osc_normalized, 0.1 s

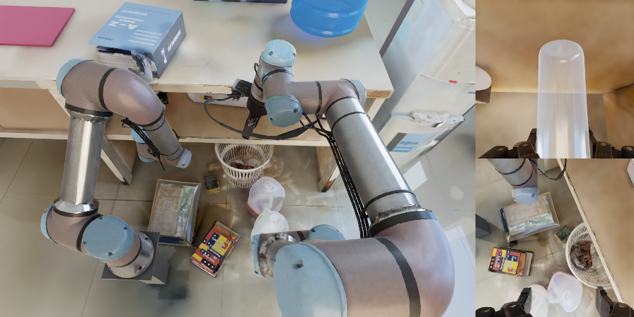R 355 -86 670, 6 16 -99, 94 -35 0, 73. L 681 336 501, 96 10 -25, -10 99 0, 53. Camera -198 -49 1362, 53 0 -85, 3 -100 2

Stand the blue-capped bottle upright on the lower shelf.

[0.000, 0.000, 0.000, 0.000, 0.000, 0.000, -0.66, 0.000, 0.000, 0.002, 0.000, 0.000, 0.000, 0.69]
